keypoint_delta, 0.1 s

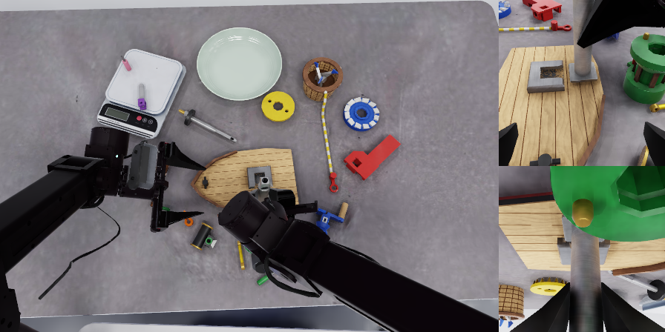R 27 664 169, -7 77 64, -99 0 -10, 22. L -99 669 175, 91 42 -1, 0 -1 -100, 88. Camera 748, 0 95 32, 100 0 0

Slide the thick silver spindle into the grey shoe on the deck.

R500505503478500499521500504 L500500500500500500500500500
